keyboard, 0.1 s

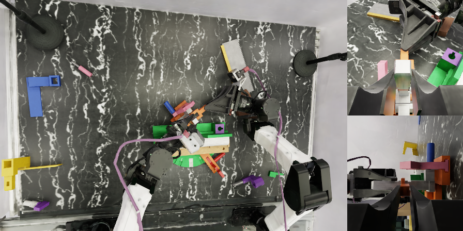R 232 639 -11, -97 1 23, 1 100 1, 14. L 173 608 -54, 79 16 60, 60 0 -80, 18. Camera 723, 18 98 -7, 98 -18 0

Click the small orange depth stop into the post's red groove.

R> a2 s1 x14 L> x18
